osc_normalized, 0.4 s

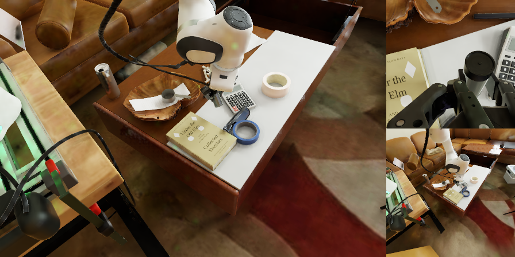R 566 -144 104, 8 31 -95, 99 -13 4, 31. Camera 141 -592 699, 36 51 -78, 75 -65 -9

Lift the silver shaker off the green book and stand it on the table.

[-0.011, 0.015, -0.002, 0.583, -0.063, -0.050, 0.99]
